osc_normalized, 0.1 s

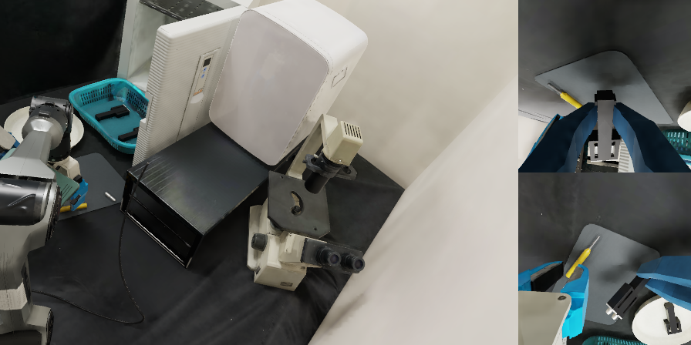R 257 -45 52, 13 2 -99, -18 98 -1, 23. L 233 90 50, 38 -57 -73, 68 71 -19, 15. Camera -108 -560 879, 71 23 -67, 57 -75 35

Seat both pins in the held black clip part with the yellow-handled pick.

[-0.002, -0.002, -0.017, 0.010, 0.024, -0.198, 0.68, 0.000, 0.000, 0.000, 0.000, 0.000, 0.000, 0.86]
